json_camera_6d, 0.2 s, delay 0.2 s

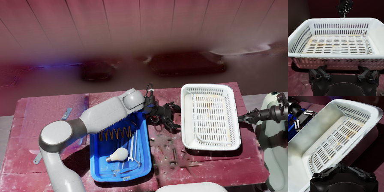R 424 114 1097, -72 22 66, 56 -39 74, 0. L 187 109 1125, 84 29 46, -5 88 -46, 89. Camera 1094, -2 -47 -88
{"right": {"position": [0.424, 0.114, 1.097], "rotation": [-0.417, -0.895, -0.157, 0.555, -0.388, 0.736], "gripper": 0.000}, "left": {"position": [0.187, 0.109, 1.125], "rotation": [0.537, -0.366, -0.760, -0.053, 0.884, -0.464], "gripper": 0.089}}

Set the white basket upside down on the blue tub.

{"right": {"position": [0.355, 0.073, 1.054], "rotation": [-0.377, -0.878, -0.295, 0.468, -0.455, 0.757], "gripper": 0.000}, "left": {"position": [0.145, 0.076, 1.078], "rotation": [0.439, -0.329, -0.836, -0.044, 0.922, -0.385], "gripper": 0.089}}
